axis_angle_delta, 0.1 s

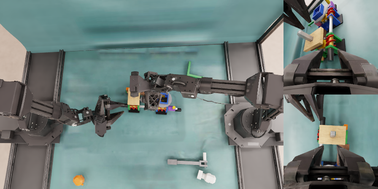R 103 10 133, 2 49 -87, 100 1 2, 29. L 56 98 77, 29 -88 -38, -75 4 -67, 33. Camera -159 -6 1039, 28 2 -96, 1 -100 -1

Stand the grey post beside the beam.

right position: 0.0 0.0 0.0; rotation: -0.59 -0.71 0.38 0.1; gripper: 2.8
left position: 0.0 0.2 0.2; rotation: -0.22 0.77 0.60 0.3; gripper: 3.3
